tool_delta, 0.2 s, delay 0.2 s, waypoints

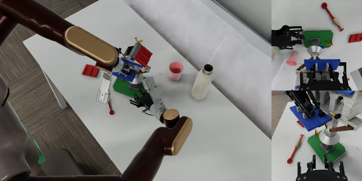R 14 1118 608, -49 48 73, 84 2 55, 22. L -51 1005 651, 16 91 38, -91 -1 41, 35. Camera 1218, 0 87 49, 100 0 0

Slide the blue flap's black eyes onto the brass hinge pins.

R500501500500500500501 L497501499500499500465
